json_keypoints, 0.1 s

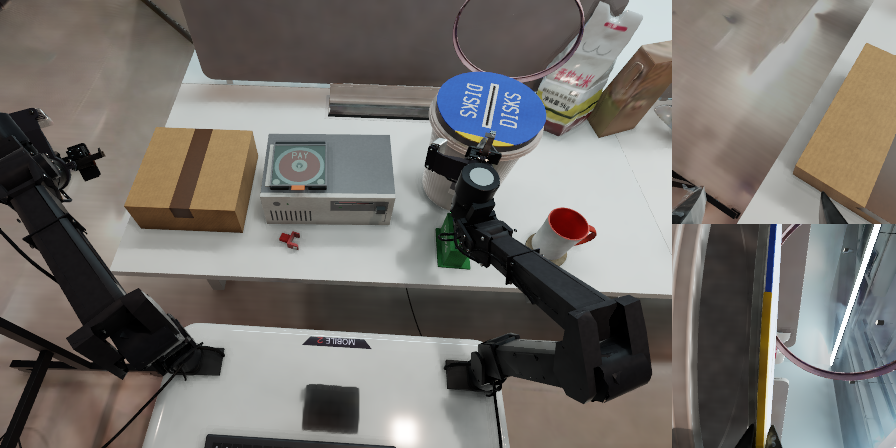R 398 -271 282, 96 -28 -2, 2 -1 100, 3. L 255 511 306, 64 38 -67, 51 -86 0, 57. Camera -186 -9 864, 54 3 -84, 6 -100 1
{"right": {"points": [282.4, -237.8, 284.8, 397.5, -270.7, 271.0, 397.9, -270.9, 294.0]}, "left": {"points": [178.8, 464.7, 386.3, 274.8, 477.8, 305.9, 235.4, 543.4, 305.9]}}

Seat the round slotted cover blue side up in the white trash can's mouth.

{"right": {"points": [282.3, -233.6, 271.7, 396.5, -269.6, 259.5, 396.9, -269.8, 279.5]}, "left": {"points": [178.9, 464.7, 386.4, 274.8, 477.9, 305.8, 235.5, 543.3, 305.9]}}
